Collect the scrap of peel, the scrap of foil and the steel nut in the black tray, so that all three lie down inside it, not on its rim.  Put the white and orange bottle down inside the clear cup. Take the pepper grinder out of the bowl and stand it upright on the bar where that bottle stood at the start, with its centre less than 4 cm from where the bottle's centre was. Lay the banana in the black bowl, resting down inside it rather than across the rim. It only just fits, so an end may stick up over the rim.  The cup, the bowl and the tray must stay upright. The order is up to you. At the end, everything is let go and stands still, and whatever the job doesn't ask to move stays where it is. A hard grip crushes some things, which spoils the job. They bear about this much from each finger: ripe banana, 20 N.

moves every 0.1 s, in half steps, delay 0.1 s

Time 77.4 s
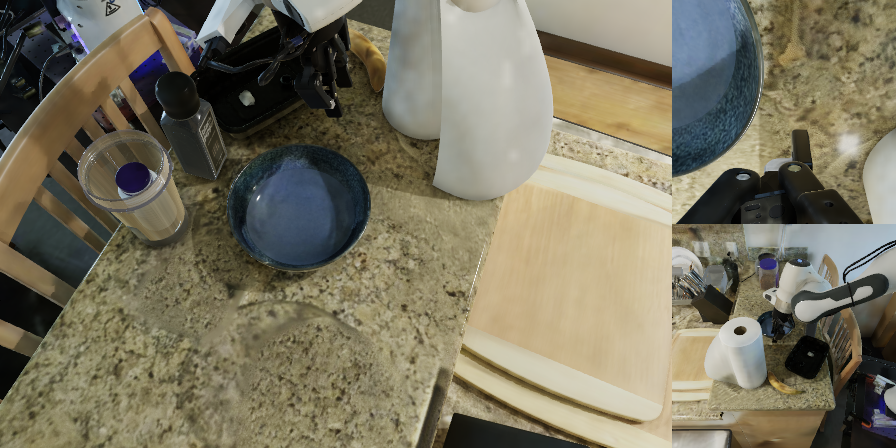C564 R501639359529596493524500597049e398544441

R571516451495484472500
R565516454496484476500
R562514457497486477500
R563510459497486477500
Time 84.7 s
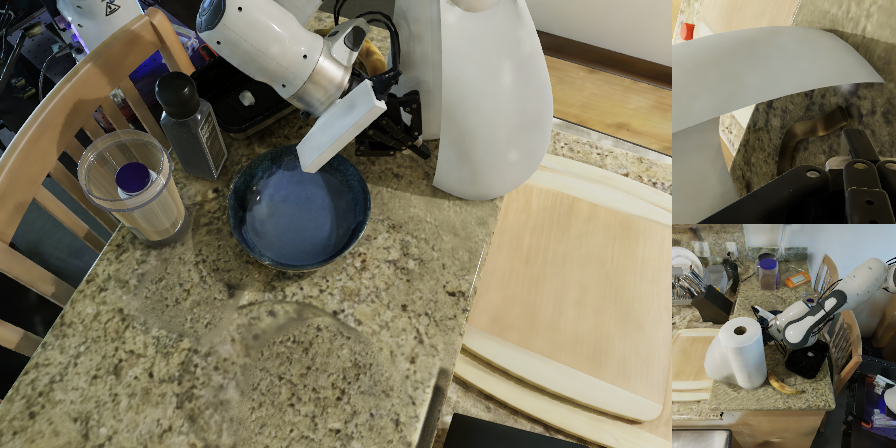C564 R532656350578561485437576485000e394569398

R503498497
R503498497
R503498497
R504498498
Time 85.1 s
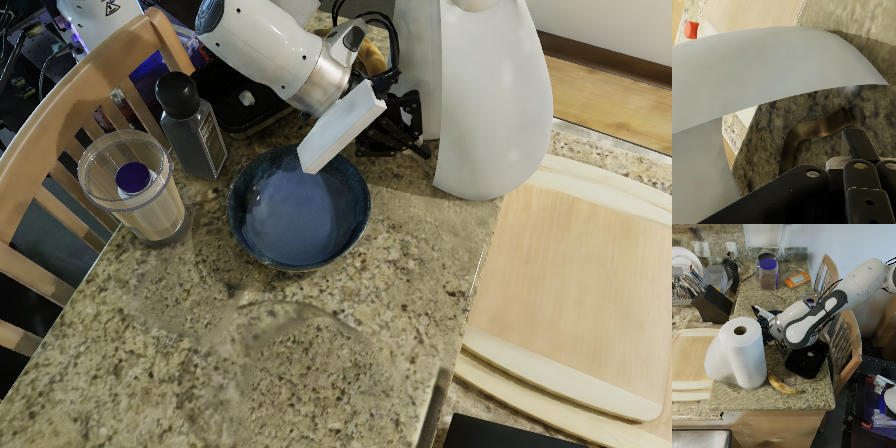C564 R532656349578560485438577484000e393569397

R504498498
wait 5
R513508499499498498500
R524516496
R535522496498496496500
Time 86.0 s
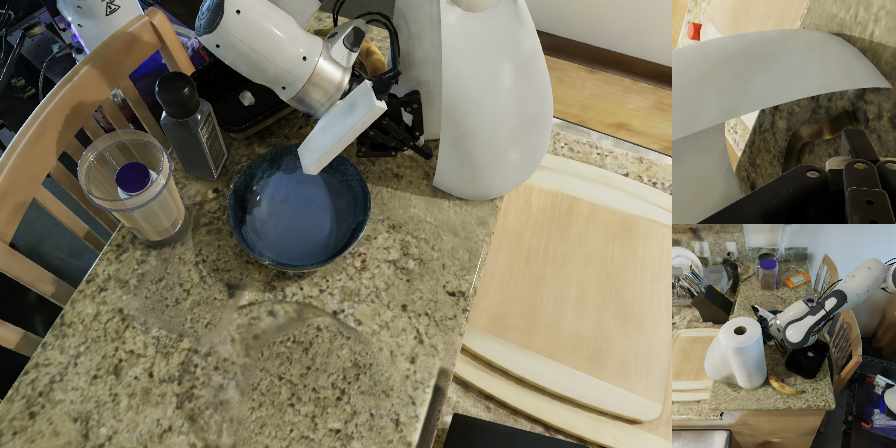C564 R532656349579560485439577484000e393570396

R543526493498498494500
R533524491
R531522487
R529518486
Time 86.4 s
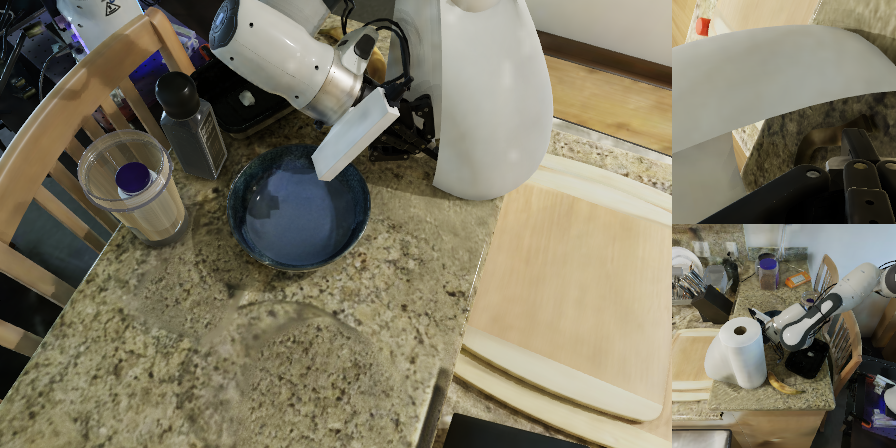C564 R537658349581558487441579484000e396575393

R527512487496504500500
R521508489
R518510491
R516514491
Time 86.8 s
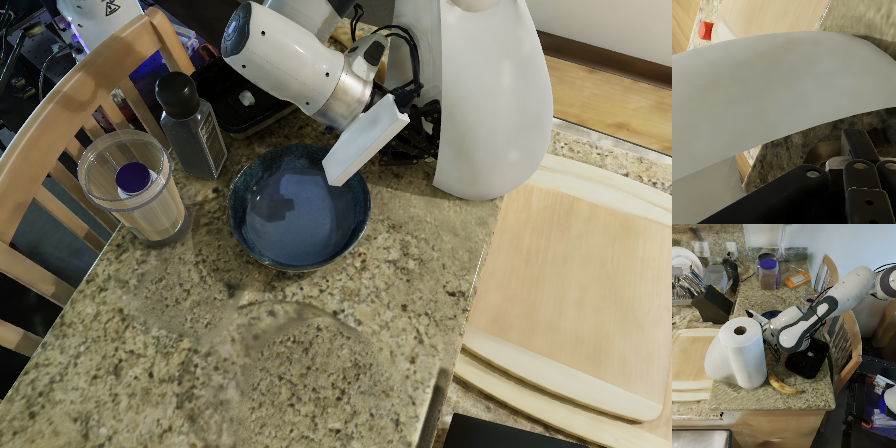C564 R541660349581557486442580483000e399577392

R511518489
R507522491
R505518491
R503514492
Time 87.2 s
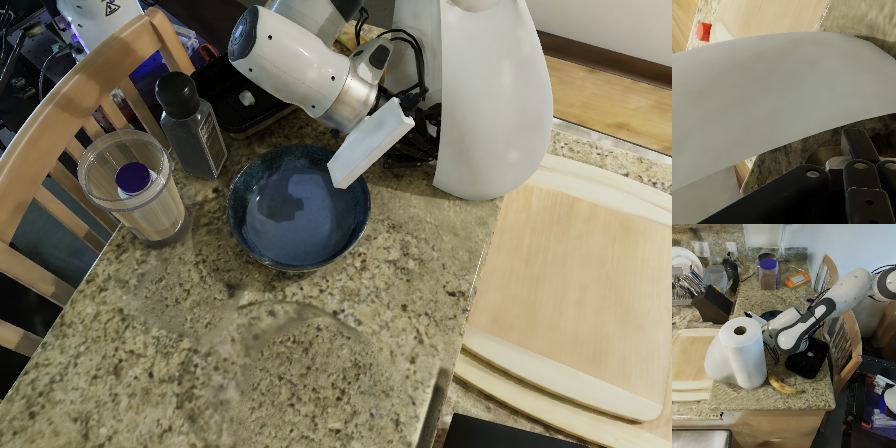C564 R542661348581557486442580484000e400579392

R501510493
R500510494
R500510494
R500510496
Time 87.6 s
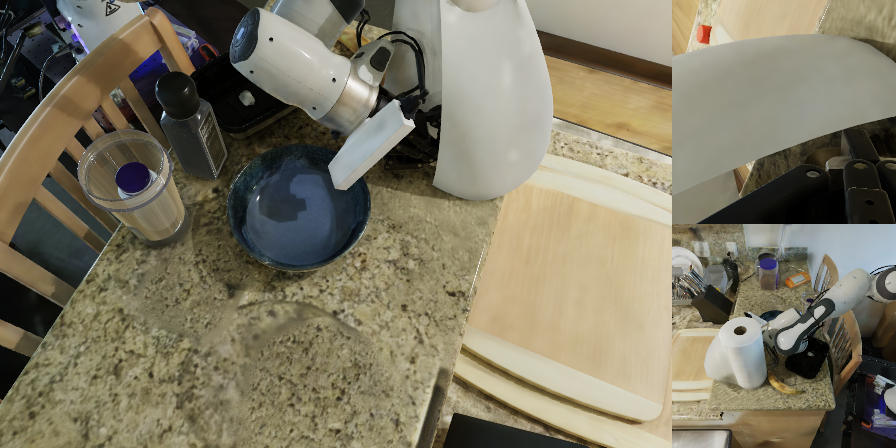C564 R542662348581556485442580484000e401579392

R498510496
R497510499
R494510500
R494508500
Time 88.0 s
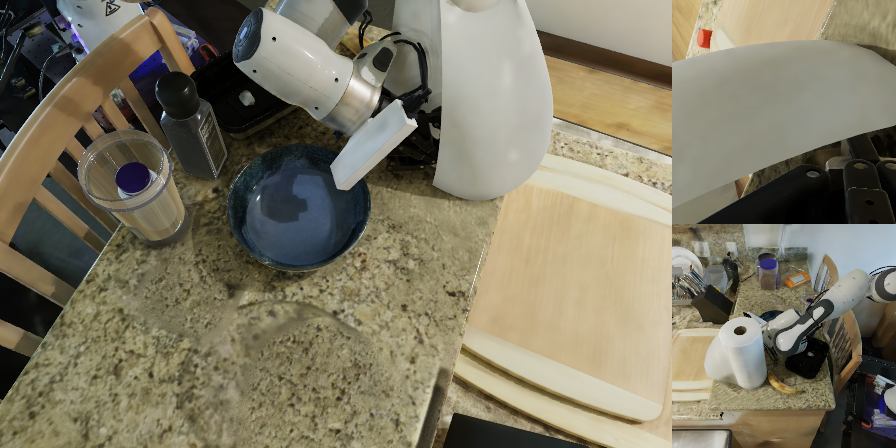C564 R543662347581556484442580483000e402579392

R494508500
R494508500
R494508500
R484508504505500507500
R474508506508500510500
R466508507514504512500
R458508509519506514500
R450510510521510515500
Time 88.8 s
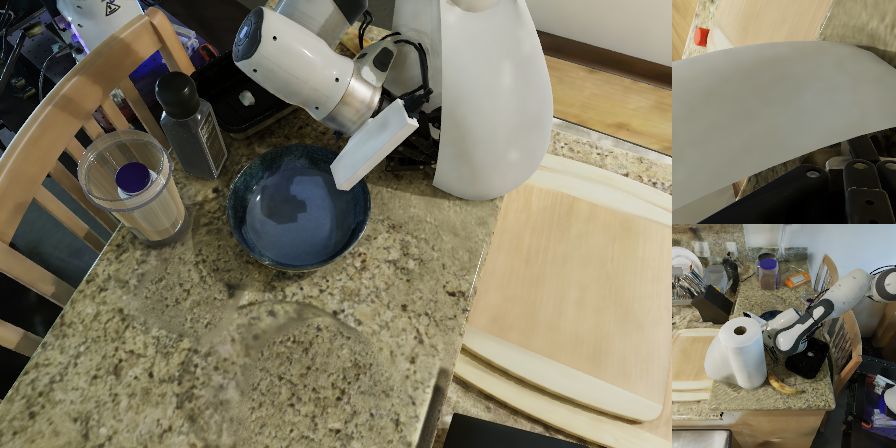C564 R543662347581557485441579483000e402578393

R444510512522512517500
R442508516522514517500
R442506517520516518500e480446536
R456500518518514512500e482456529
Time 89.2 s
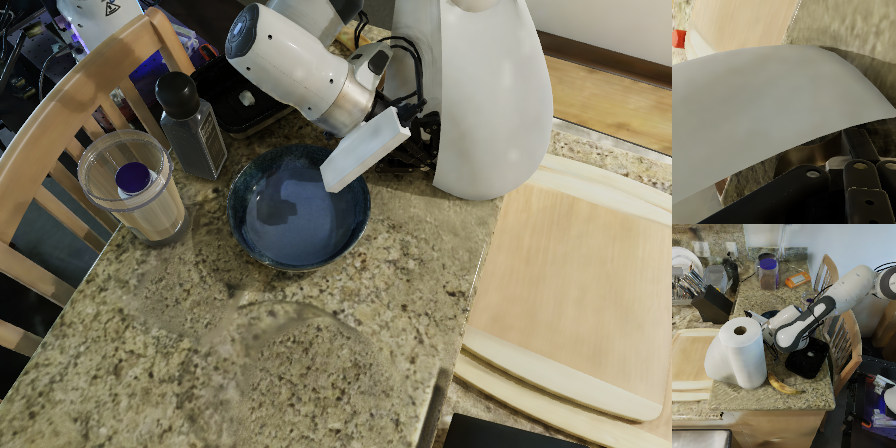C564 R538663346577562485436576489000e401574395

R457500522515512511500
R460498523515510509500
R459498526513508510500
R458498524513508510500
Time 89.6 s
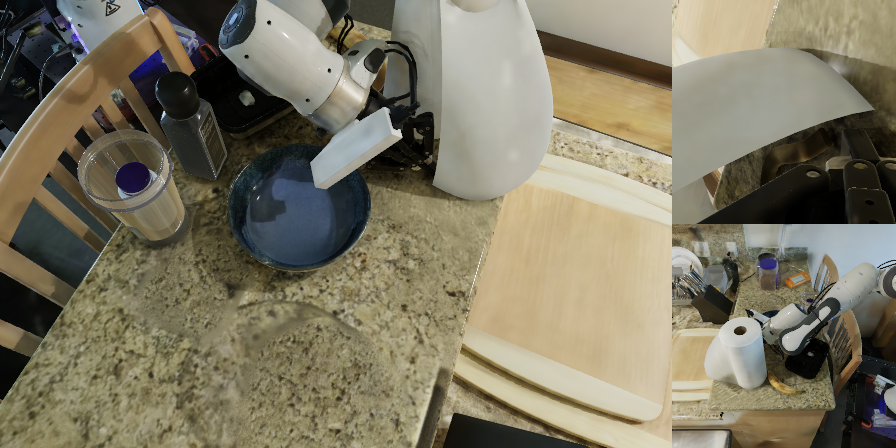C564 R535663346574565484434575494000e401571398

R456498525513508510500
R455498523513508510500
R462498522512508508500
R468498522511508506500
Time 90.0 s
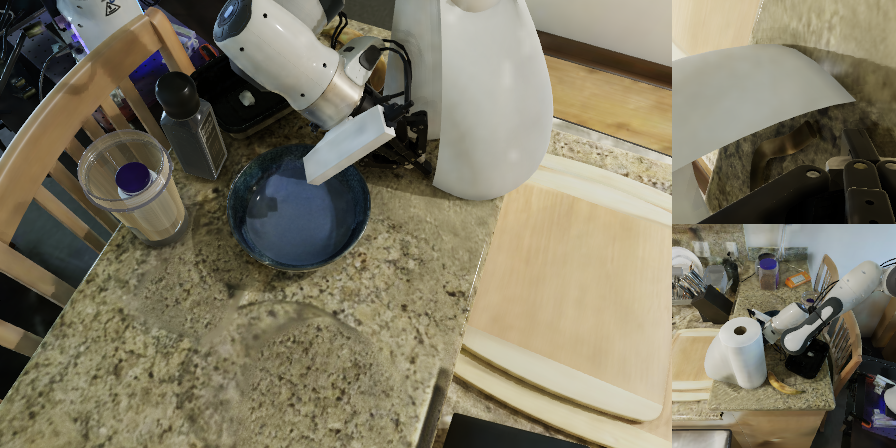C564 R532663347573567484432573495000e400569399

R472498522510506504500
R476498521510506504500
R478498520510506504500
R480498519510506504500
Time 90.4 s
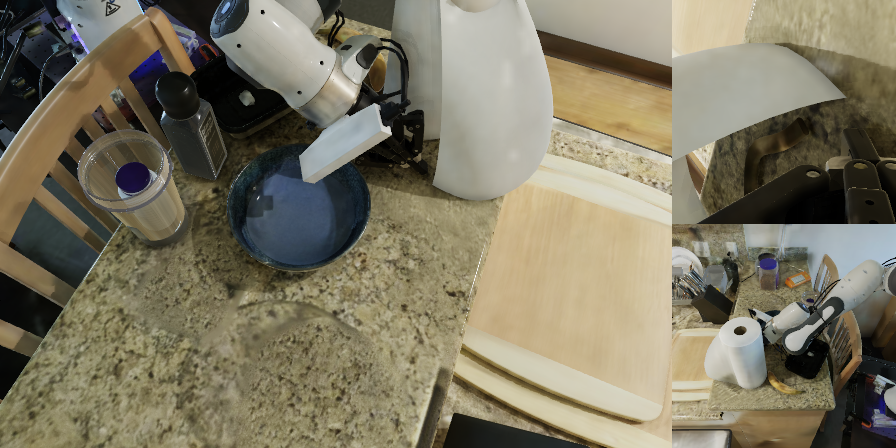C564 R531663347572568484431572496000e400568400

R482498518510504502500
R487498516508502503500
R492498512507502501500
R496498510
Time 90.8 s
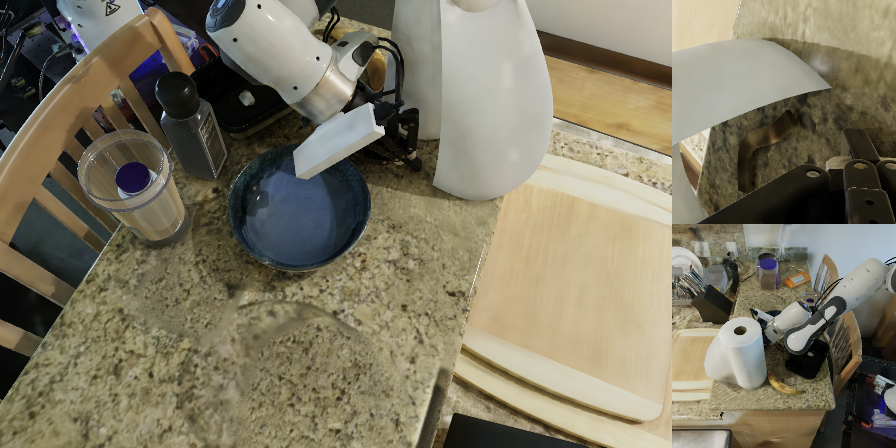C564 R529663348571569484430571500000e399566401

R499498509
R502498506
R505498502
R504498500
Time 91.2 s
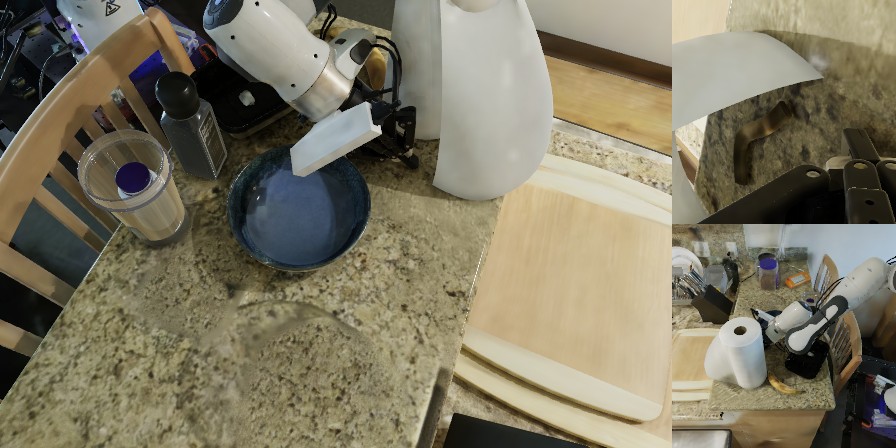C564 R528663350570570485430571501000e398565402

R504498500
R504498500
R504498498
R504498498
R503498497
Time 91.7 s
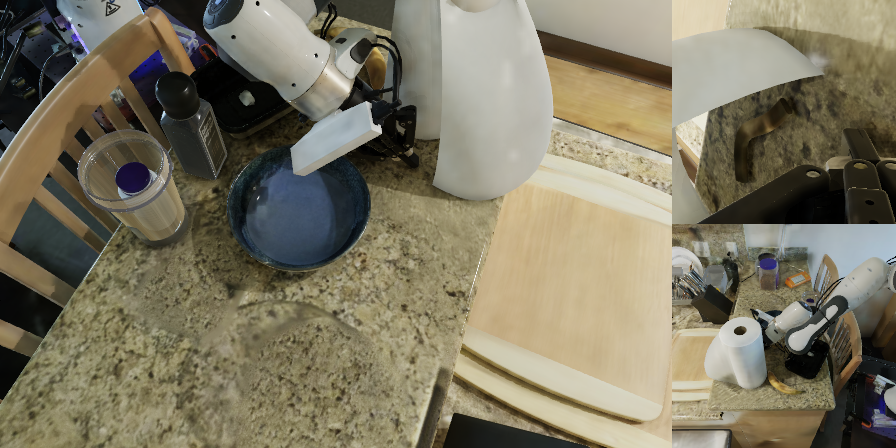C564 R528663350570570486430571502000e398566402

R503498497
R503498497
R516490496492494492500
R528482495486488488500
R539480490480484482500
R546482485476482479500
R548488480477482477500
R549492477477482475500
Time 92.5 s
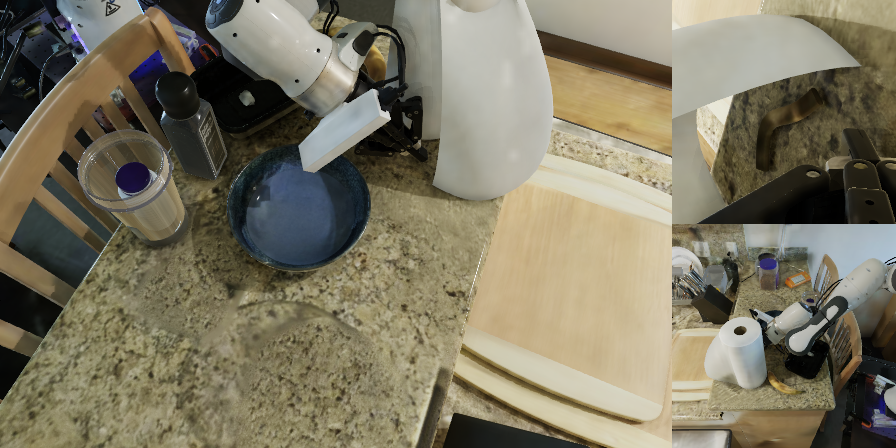C564 R532661351574565486433574492000e397568399

R550494475479486474500
R549496473481488475500
R548496476485494480500
R545494477487498484500
